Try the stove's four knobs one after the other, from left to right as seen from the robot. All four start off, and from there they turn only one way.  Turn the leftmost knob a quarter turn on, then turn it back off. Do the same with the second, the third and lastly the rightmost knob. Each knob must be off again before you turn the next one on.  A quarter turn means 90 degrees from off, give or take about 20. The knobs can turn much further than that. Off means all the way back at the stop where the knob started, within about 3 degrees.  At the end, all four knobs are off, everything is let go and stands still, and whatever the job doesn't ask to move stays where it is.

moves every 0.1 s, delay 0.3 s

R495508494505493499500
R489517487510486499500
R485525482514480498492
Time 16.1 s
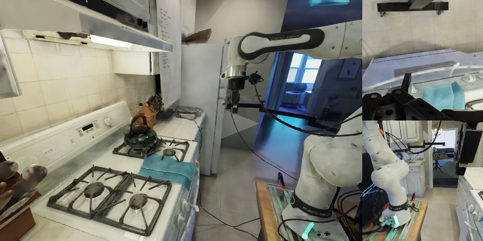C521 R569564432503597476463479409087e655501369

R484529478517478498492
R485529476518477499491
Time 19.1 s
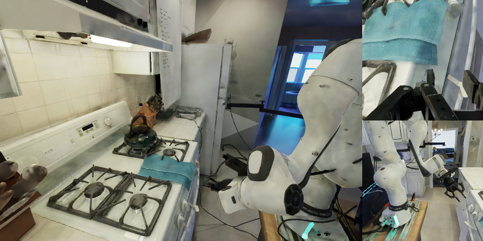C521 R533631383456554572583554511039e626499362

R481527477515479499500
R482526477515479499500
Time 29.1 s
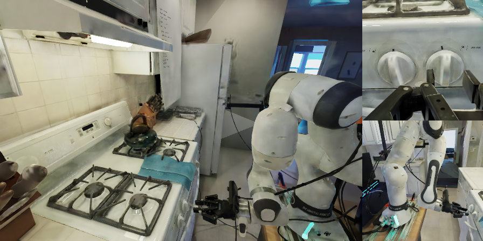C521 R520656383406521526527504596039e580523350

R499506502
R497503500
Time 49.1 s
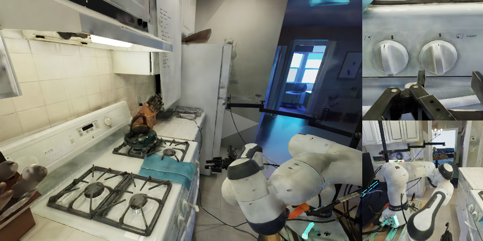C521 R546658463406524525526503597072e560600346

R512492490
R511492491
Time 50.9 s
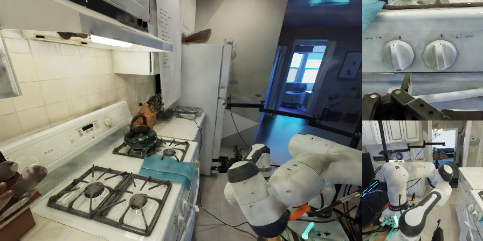C521 R552655460405522524525503597087e561601346

hold
hold
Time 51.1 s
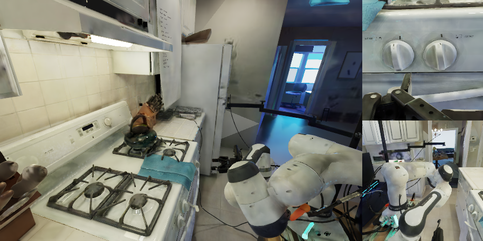C521 R552655460405522524525503597087e561601346

hold
hold
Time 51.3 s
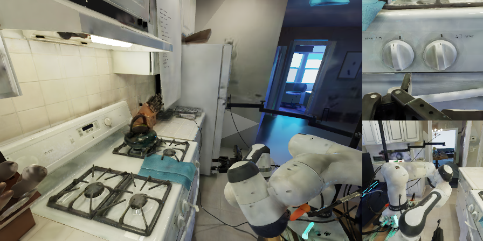C521 R552655460405522524525503597087e561601346

hold
hold
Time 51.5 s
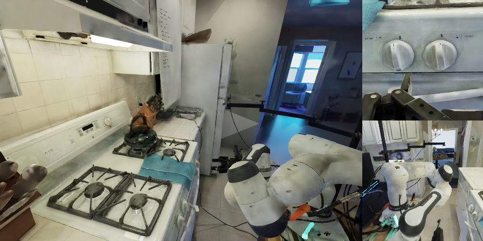C521 R552655460405522524525503597087e561601346

hold
hold
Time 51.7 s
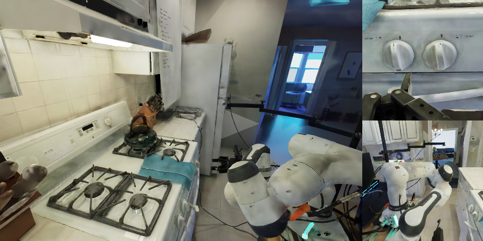C521 R552655460405522524525503597087e561601346

done
